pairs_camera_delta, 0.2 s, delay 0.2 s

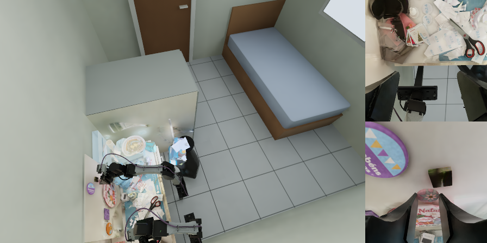R -561 409 1217, -94 32 7, -19 -70 68, 31. L -204 673 1071, -46 58 67, -26 -81 52, 87. Camera 1583, 0 -52 -85

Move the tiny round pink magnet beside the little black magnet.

R: position x=-12 y=-43 z=+19 rotation rx=-0.1 ry=-1.7 rz=-1.0 grip=-31 | L: position x=+0 y=+0 z=+0
